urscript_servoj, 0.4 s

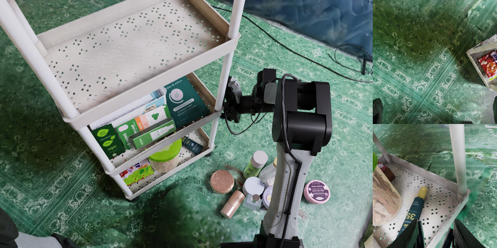R joints -9 135 83 -25 -66 -62, 453 -145 191, 23 89 -40, 91 -34 -22, 31. L joints 41 90 110 -89 18 36, 269 395 489, 46 -1 -89, 2 -100 2, 98. Camera -35 -34 945, 49 -2 -87, -4 -100 0
servoj([-0.1568, 2.3569, 1.4432, -0.4372, -1.1446, -1.0859]) # right
rq_move(176) # right
servoj([0.7149, 1.5717, 1.9161, -1.5543, 0.3131, 0.6355]) # left
rq_move(0) # left

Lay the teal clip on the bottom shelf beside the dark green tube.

servoj([0.0283, 2.5986, 1.5569, -0.2180, -1.1156, -1.0311]) # right
rq_move(183) # right
